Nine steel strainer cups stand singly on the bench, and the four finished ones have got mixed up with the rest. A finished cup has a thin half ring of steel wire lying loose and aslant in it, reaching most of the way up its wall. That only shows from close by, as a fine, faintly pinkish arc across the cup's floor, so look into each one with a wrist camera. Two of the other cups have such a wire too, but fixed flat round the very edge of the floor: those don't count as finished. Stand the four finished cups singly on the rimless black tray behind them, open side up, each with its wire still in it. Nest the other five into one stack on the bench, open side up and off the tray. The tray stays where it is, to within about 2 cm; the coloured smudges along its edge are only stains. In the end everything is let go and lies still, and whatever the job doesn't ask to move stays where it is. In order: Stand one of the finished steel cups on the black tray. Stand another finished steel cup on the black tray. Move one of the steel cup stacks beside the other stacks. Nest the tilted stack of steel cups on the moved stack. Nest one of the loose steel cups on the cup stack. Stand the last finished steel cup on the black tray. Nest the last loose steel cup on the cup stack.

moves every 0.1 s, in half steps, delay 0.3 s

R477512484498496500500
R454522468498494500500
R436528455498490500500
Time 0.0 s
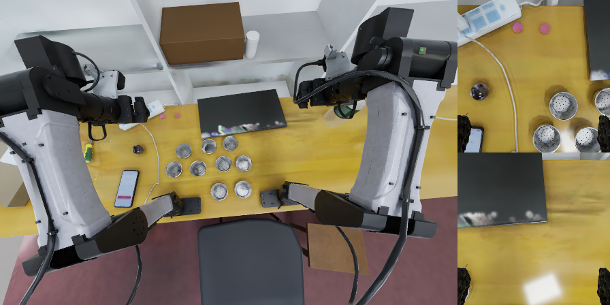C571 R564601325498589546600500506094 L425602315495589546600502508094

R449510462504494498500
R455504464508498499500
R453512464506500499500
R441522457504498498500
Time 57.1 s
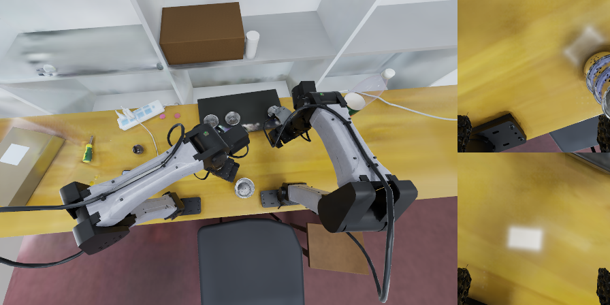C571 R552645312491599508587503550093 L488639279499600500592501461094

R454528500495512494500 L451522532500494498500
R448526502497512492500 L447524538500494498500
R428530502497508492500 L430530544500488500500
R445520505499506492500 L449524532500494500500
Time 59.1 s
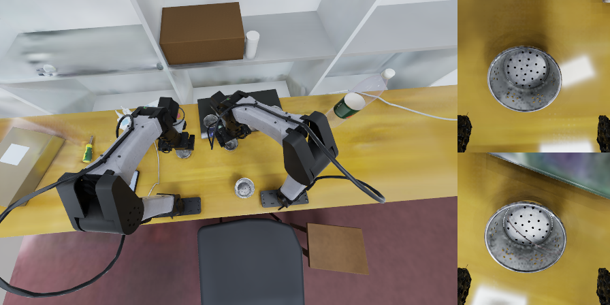C571 R502659316498600498590503544093 L446657306500600500600500502094

R502528496502500494500 L494538498
R505532492501498492500 L494538498
R507536489499498492500 L494538496
R509536487499498492500 L495536494494502501500
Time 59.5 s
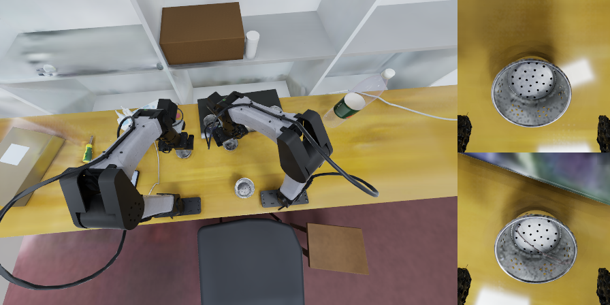C571 R499661317497600499590503543093 L445660308500600501600500503094

R509530487499498492500 L495528494494502501500
R509522487499498492500 L495524494494502501500
R507518489501498492500 L495520494
R509518487499498492500 L495520492494502501500
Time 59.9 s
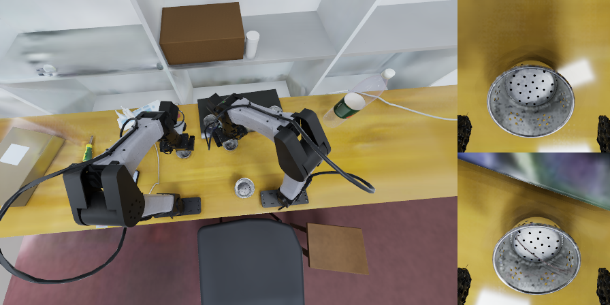C571 R499663317497600499590503543093 L445663308500600501600500503094

R509516487499498492500 L495520492494502501500
R509516485499498492500 L495520490494502501500
R509516487499498492500 L495516492494502501500
R509510493500500494500 L496508496
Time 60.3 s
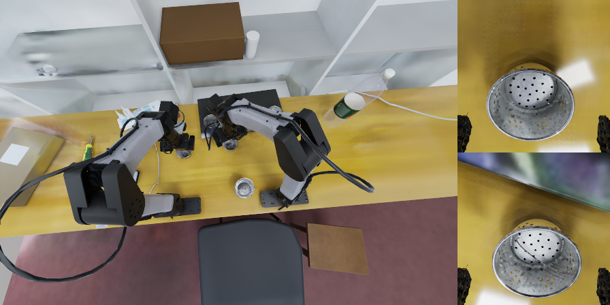C571 R499664317497600499590503543093 L445664308500600502600500502094

R506504499 L496502500
hold
hold
hold
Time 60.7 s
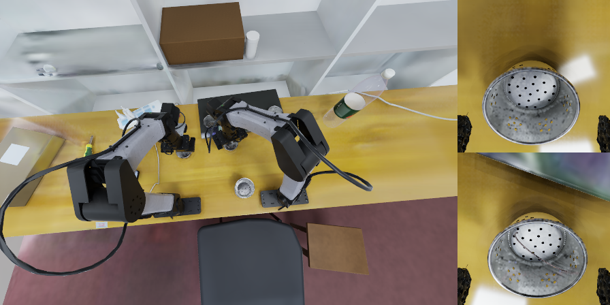C571 R500666315500600498590501544093 L445666307500600499600500501094

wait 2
R502506502 L498510500
R501514506 L498516500
R503516506 L498520498
R501518506 L500520500
R503520506 L502518502
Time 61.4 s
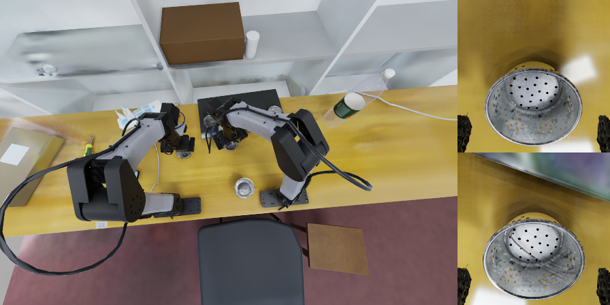C571 R500667315501600499590500543093 L444666307500600499600500502094

R503522506 L502520504
R501522506 L500520502
R501516506 L500514502
R501512506 L502508502
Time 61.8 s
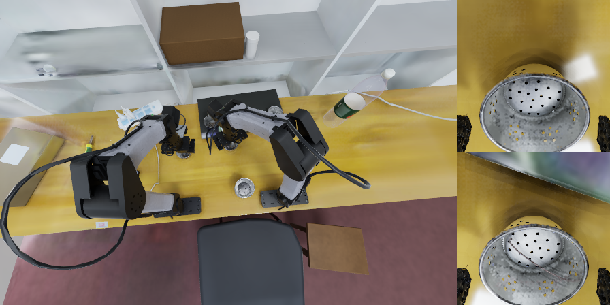C571 R500669316501600499590500543093 L444669307500600498600500502094

R501506506 L502504504
R504506504
R504506504
R504506502
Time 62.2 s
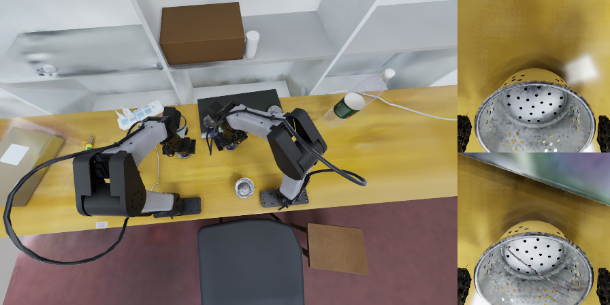C571 R500670316500600499590500543093 L444671307500600499600500502094

R502504502
hold
hold
hold
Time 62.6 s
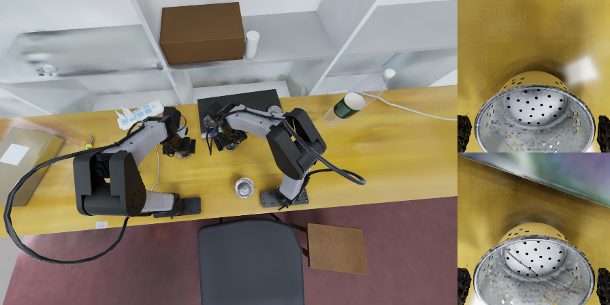C571 R500671316501600499590500543093 L444671307500600499600500502094

hold
R502498502500500500494 L500500498500500498494
R502498502500500500494 L500500500500498498494
R500498500500500500488 L500500500500500500488
R500498500500500500488 L500498502500500500488
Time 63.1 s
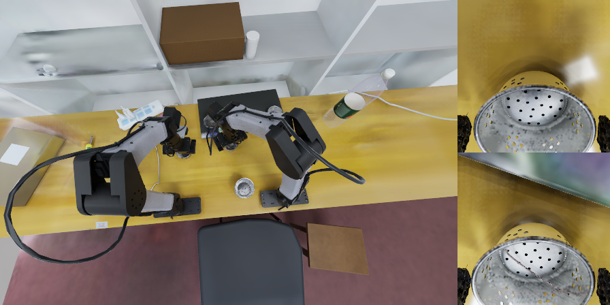C571 R500671316501600499590500543092 L444671307500600499600500502093

R498498500500500500488 L500498502500500498488
R498498500500500500488 L500498500500500498488
R500500500500500500488 L500498500500500500488
R500500500500500500488 L500498502500500500488
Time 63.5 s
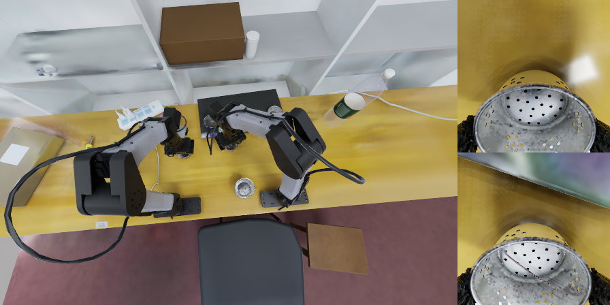C571 R500671316501600499590500543075 L444672307500600499600500502075

R498498500500500500494 L500498502500500500494
R500498500500500500494 L500498500500500500494
R500500500500500500494 L500478502500500500494
R500498500500500500504 L500458502500500500504
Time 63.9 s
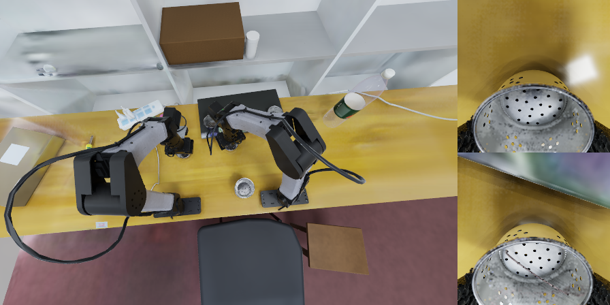C571 R500671316501600499590500543074 L444672307500600499600500502074

R500486500 L523444488500506500500
R500474500 L545438472500512500500
R500462500 L562436453500516500500
R500462500 L554446456500512500500
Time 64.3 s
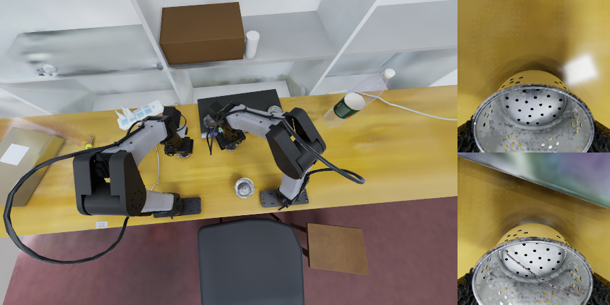C571 R500671316501600499590500543074 L444670307500600499600500502074

R516458503500502500500 L552448454498510500500
R532454507500504500500 L554448452496508500500
R541444511500508500500 L566442449498512500500
R533444513502506502500 L553448460500508500500
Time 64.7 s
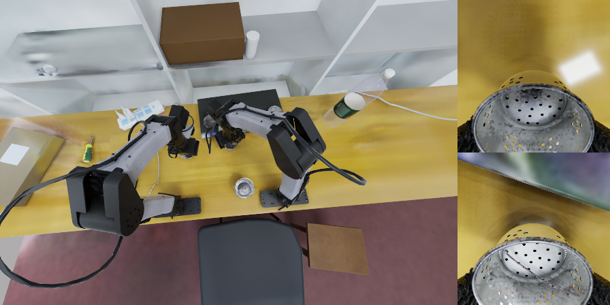C571 R500669317501600499590500543074 L452663303500600500600501491074

R535444515504504504500 L550446458500506500500
R543452516504504504500 L552446454498506500500
R553456516504506502500 L563440447498510500500
R543460512 L550448456
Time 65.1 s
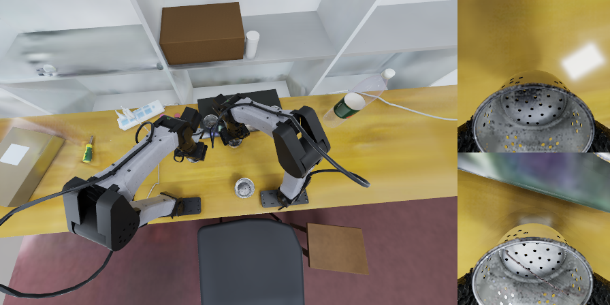C571 R505666319502600497592499539074 L462657298499600500598501481074

R541464511502502502500 L546448454500504500500
R545466514502502502500 L548446452498506500500
R552464520502504502500 L561440447500510498500
R541464515 L546446456500506498500
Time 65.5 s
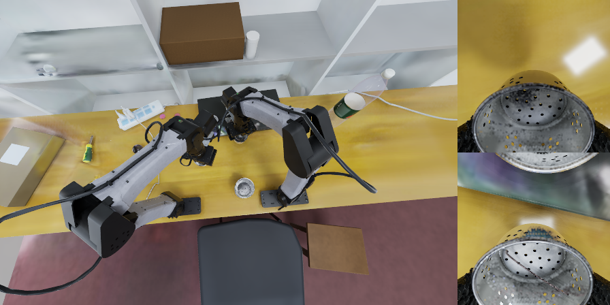C571 R512663323501600498593500536074 L471652292499600500596501472074

R532460523504502502500 L544450453498504500500
R528458530506502502500 L544450450496506502500
R533456543506506502500 L559444445496510502500
R529466533 L544458455496506502500
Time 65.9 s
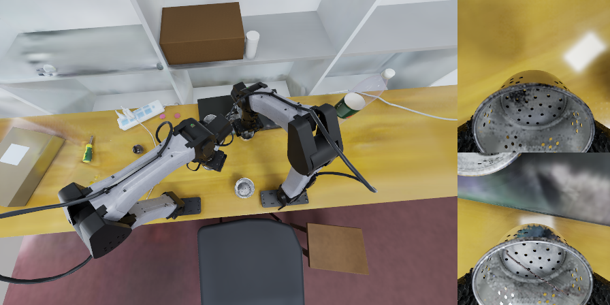C571 R519662326502600496595500532074 L481645287500600501593501464074

R526476530500504500500 L540460453494504503500
R519486532496502498500 L540458449494506503500
R521488542494504498500 L555450444496510504500
R517488536 L542460453496508504500
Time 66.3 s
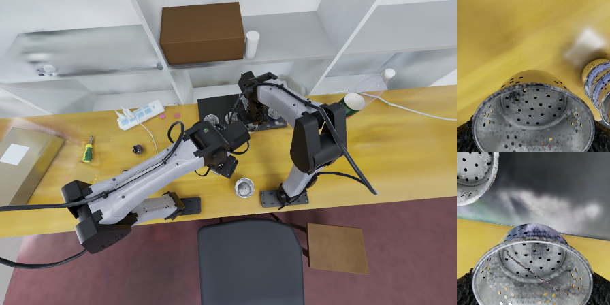C571 R523657333499600501596500529074 L490639281501600502590500456074

R517488534496504500500 L538462453496506506500
R517490534496506498500 L540460451496508506500
R518490544496506498500 L553452444496512506500
R515494533496506500500 L538460455496508504500
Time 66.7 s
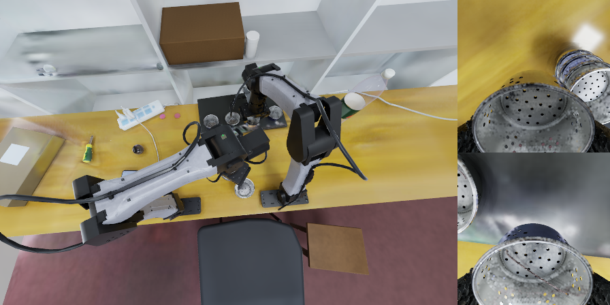C571 R526656342500600500597500526074 L501633275501600502586500448074

R514510523496506498500 L525494460496508506500
R513522513494506498500 L513522465495508508500
R509530513496506498500 L517534465495510508500
R509528517498506500500 L519538467496510506500
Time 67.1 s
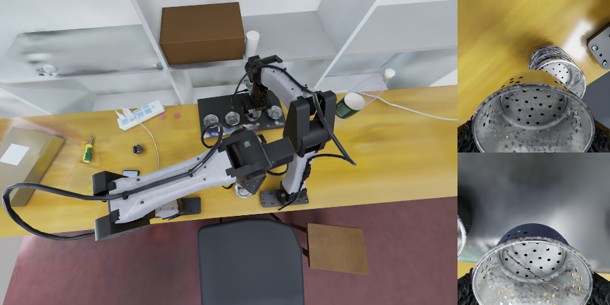C571 R528656349499600501597501522074 L510628270502600502581499441074

R506518519 L520530478498506500500
R502516518504504500500 L517526483
R499518514 L513524487
R497518512 L509524489
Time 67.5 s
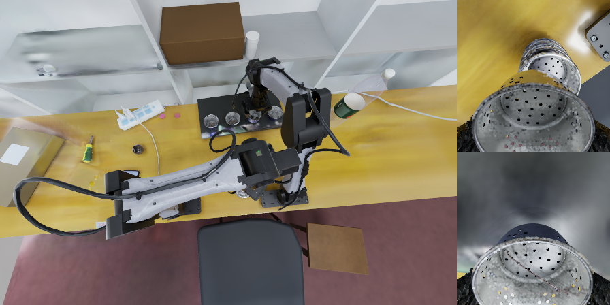C571 R529660350501600497598500521074 L512632266498600500577502437074

R499522508 L507522489
R500526504 L507520491
R500530500 L507518491
R500528500 L507514491
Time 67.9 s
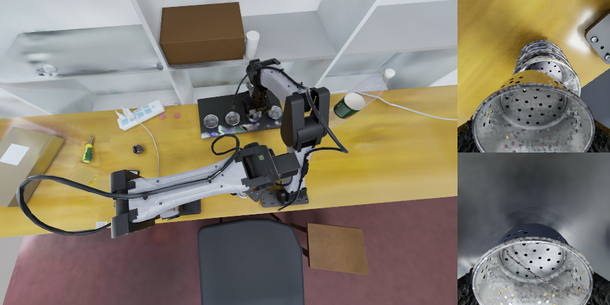C571 R529662352500600499598500520074 L512636265498600500577502436074

R502522500 L507508491
R500516502 L507504491
R500512500 L505500490
R500510500 L503500488
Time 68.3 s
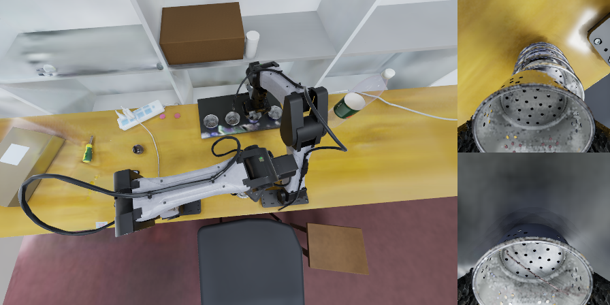C571 R529665351500600498598500520074 L513639265498600500577502436074

R500510498 L503500488
R502510498 L501498488
R502510498 L503498490
R500506498 L500496494
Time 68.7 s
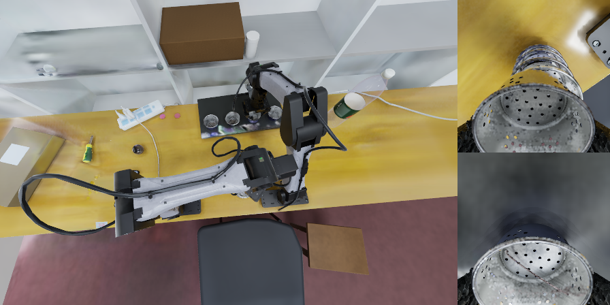C571 R529665352500600499598500520074 L513639265498600500577502436074

L500496496
L500496498
L500496498
L500494498
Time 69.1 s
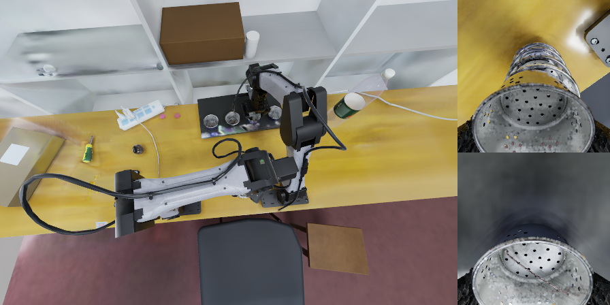C571 R529666351500600498598500520074 L513640264498600500577501436074

L500496500
hold
hold
hold
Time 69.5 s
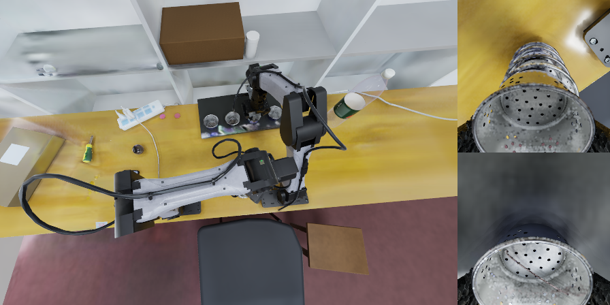C571 R529667352500600498598500520074 L513639264499600500577501436074

hold
L499502492
L497502486
L497502486
L499504492
L500506498
L502508500
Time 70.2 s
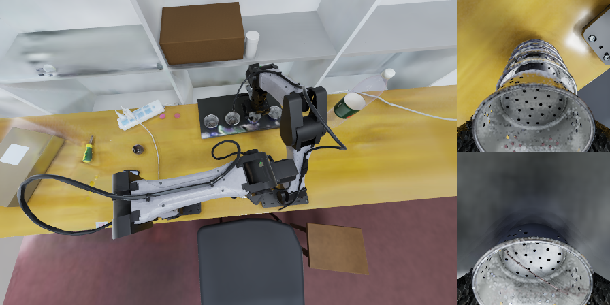C571 R530667352500600498598500519074 L513639262499600500576501436074

L502506500
L502506500
L502506500
L502506500
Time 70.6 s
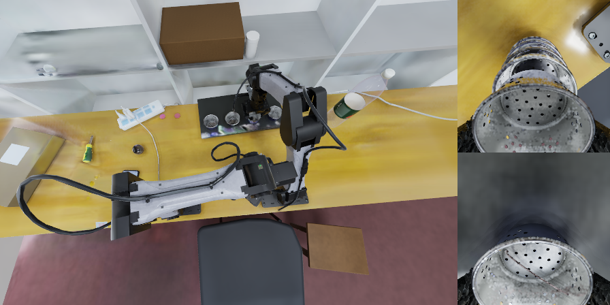C571 R530667352500600498598500519074 L513640262499600500577501436074

L502506500
L500508500
L500508500
L500508500
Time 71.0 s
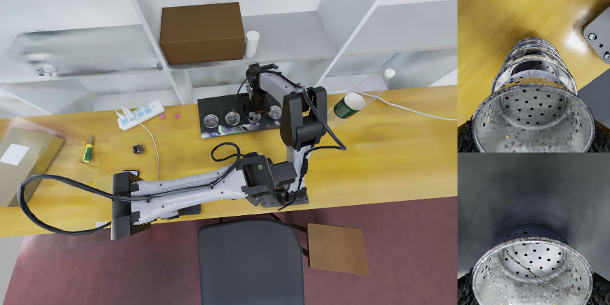C571 R530667352500600498598500519074 L513641262499600500577501436074

L502510500
L502508500
L502504500
hold
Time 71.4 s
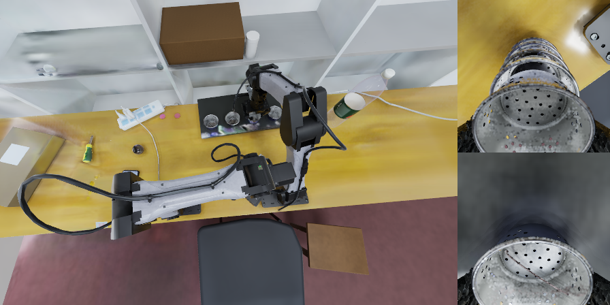C571 R530667352500600498598500519074 L513642262499600500577501436074

hold
hold
hold
R500500500500500500520 L500500500500500500521
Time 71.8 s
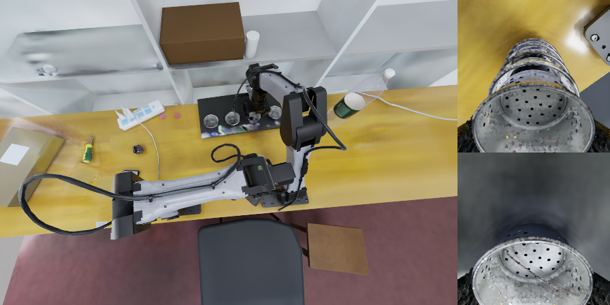C571 R530667352500600498598500519074 L513643262499600500577500436074

R500500500500500500520 L500500500500500502521
R500500500500500500514 L500500500500500502514
hold
hold
hold
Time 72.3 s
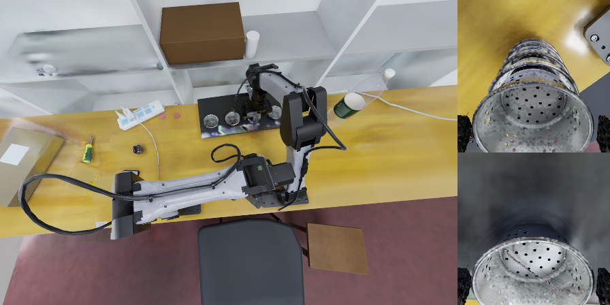C571 R530667352500600498598500519093 L513643262499600500577500436093

R500466500 L500466500
R500432500 L500432500
R521420490506502502500 L470430500504510496500
R542418479514506503500 L432454494506520497500
R549434468514506503500 L412482491508522503500
R557436469518506503500 L406484492510528499500
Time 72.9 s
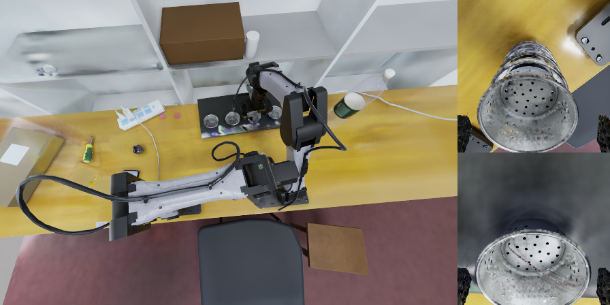C571 R529663352500600499598500519093 L516635263505600501577497436094

R550444480522504504500 L418488499512530497500
R546452484524502504500 L422494502514530499500
R530458499522500504500 L445496505512522501500
R524460506522498502500 L453498508512520503500
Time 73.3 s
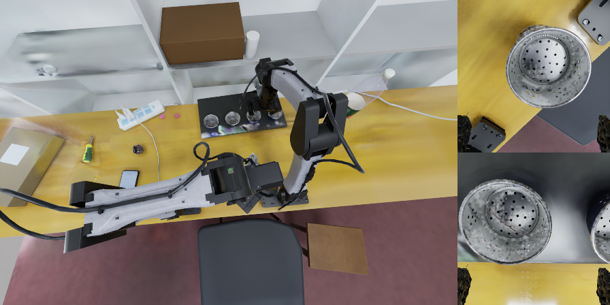C571 R537656346500600502599500514093 L505631260509600503571495430094

R519464508520498502500 L457502508510518505500
R522466504518498501500 L455502508510518503500
R522464504518500501500 L457500506510516503500
R520466506518498501500 L461500509510514503500
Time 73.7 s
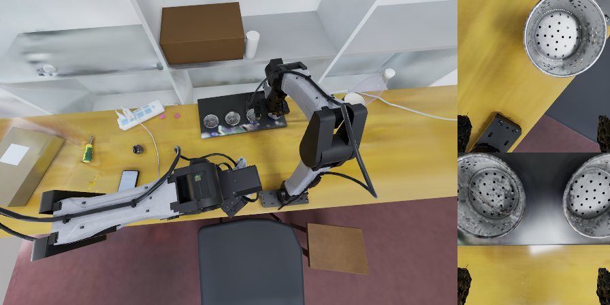C571 R542652342499600507599500512093 L497629259514599506564495423094

R516468505518498501500 L465502509508512505500
R515470507516498501500 L467504509508510505500
R515470507516498503500 L469504509508510505500
R515470509516498503500 L469504509508510505500
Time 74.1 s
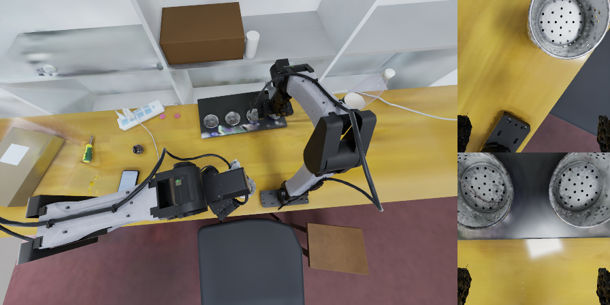C571 R546650340499599510599500511093 L492628258518598507558496419094

R509472509516498503500 L475504510507506507500
R503474512514498503500 L481506512507504509500
R499476512514496503500 L485508511505504508500
R499478514512496503500 L487508511505504508500
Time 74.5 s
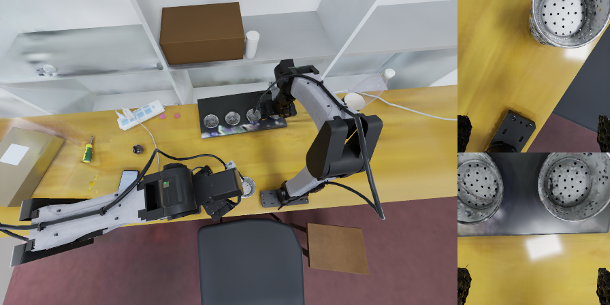C571 R548649339499599512599500510093 L490628258519598508556496417094

R499478514512496503500 L487508511505504506500
R499476514512498503500 L487508511505502506500
R499478512512498503500 L489506509503502506500
R499484510510498503500 L492502505
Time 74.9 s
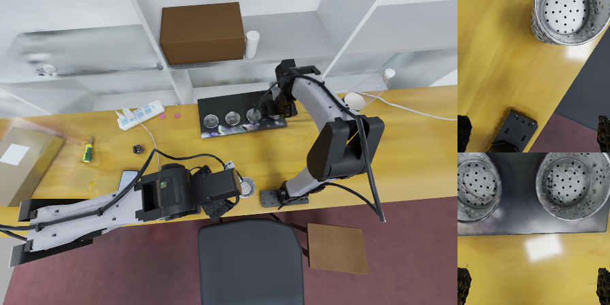C571 R548649339499599512599500510093 L489628258519598509555497417094

R497492508 L496500504
hold
hold
R498504500
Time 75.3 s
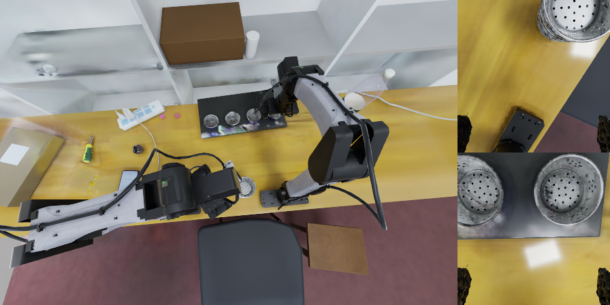C571 R548646341498598518599500511093 L488628259516598510554500416094

R498504498
R498504498
R498504498
R498504498
R498504498
R498504498
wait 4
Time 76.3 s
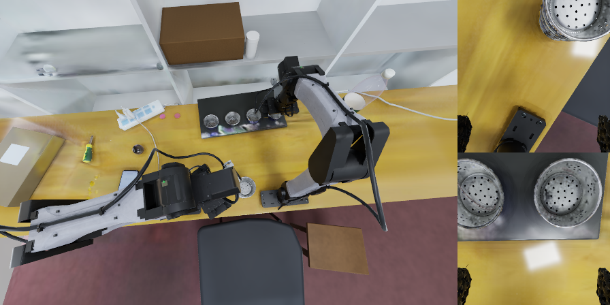C571 R548646341498598518599500512093 L488628260516598510554500416094

hold
hold
hold
hold
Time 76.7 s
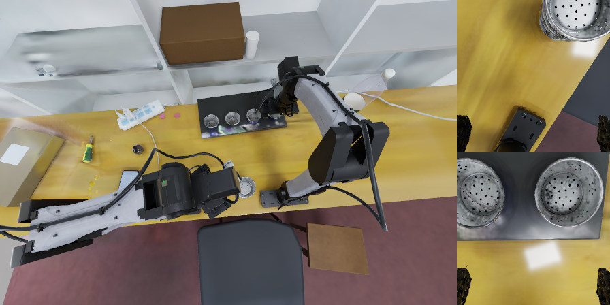C571 R548646341498598518599500512093 L488628260516598510554500416094

hold
hold
hold
hold
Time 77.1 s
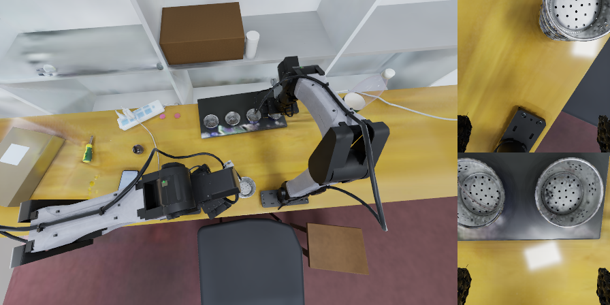C571 R548646341498598518599500512093 L488628260516598510554500416094

hold
hold
hold
hold
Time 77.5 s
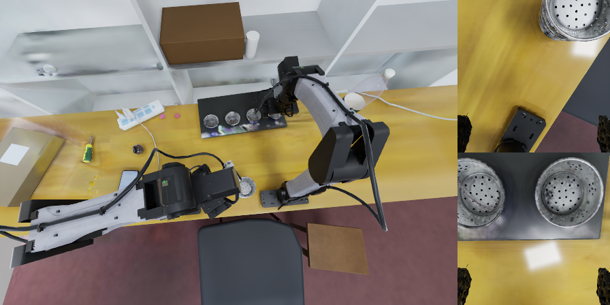C571 R548646341498598518599500512093 L488629260516598510554500416094

done
